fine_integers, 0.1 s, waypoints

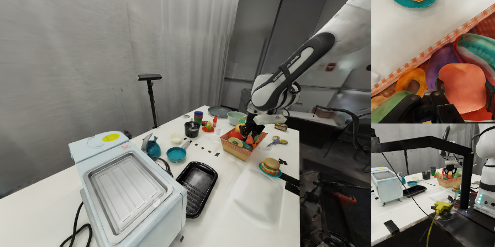R 499 -194 107, -2 1 -100, 66 75 -1, 42. Camera 422 469 500, 56 -69 -47, -77 -64 2
49868,-19396,10655,-11050,-29156,42,4184

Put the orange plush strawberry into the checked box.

50515,-19676,10868,-11083,-29397,-37,6401
